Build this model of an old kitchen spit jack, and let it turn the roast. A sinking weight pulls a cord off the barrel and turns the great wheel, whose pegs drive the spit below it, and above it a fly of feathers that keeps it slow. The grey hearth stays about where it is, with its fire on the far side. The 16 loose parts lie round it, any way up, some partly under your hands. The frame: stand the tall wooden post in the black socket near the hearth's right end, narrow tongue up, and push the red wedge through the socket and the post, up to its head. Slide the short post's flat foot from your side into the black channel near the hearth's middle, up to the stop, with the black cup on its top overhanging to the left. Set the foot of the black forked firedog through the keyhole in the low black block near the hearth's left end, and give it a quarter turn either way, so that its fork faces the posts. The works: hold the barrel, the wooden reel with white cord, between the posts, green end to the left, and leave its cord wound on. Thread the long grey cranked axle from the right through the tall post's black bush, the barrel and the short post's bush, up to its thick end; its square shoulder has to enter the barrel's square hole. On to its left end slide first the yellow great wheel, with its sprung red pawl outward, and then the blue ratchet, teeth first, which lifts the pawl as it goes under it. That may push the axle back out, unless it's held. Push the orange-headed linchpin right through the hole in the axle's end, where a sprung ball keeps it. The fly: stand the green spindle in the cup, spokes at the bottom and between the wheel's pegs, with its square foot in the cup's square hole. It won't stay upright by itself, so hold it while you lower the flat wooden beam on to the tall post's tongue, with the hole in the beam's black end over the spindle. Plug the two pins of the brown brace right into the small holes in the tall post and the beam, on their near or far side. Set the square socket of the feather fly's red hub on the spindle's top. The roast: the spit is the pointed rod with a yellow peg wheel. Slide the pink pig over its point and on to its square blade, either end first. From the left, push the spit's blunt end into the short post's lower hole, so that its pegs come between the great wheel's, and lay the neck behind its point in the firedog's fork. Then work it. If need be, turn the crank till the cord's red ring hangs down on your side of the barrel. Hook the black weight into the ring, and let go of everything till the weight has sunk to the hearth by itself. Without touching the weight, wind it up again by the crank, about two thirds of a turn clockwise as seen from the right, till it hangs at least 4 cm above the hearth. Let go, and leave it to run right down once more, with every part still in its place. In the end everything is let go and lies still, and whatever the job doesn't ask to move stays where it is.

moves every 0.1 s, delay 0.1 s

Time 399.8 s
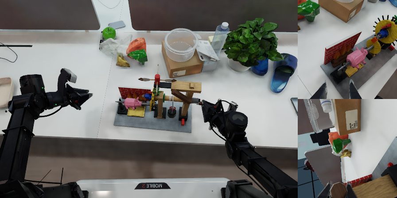C561 R546682344461529587496594467016 L436656344571551549567474431025

R497497487
R497496490
R498496492
R498493492
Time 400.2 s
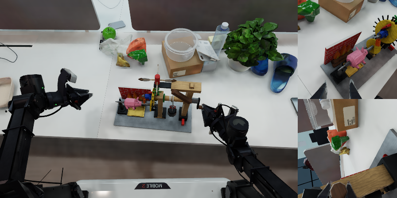C561 R546681339460530587496594466016 L436656344571551549567474431025

R498490491
R499492495
R499496498
R499498500
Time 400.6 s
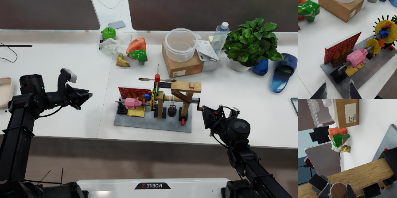C561 R545679337460530587496594466016 L436656344571551549567474431025

R499498500
R500497501
R500497501
R499498501
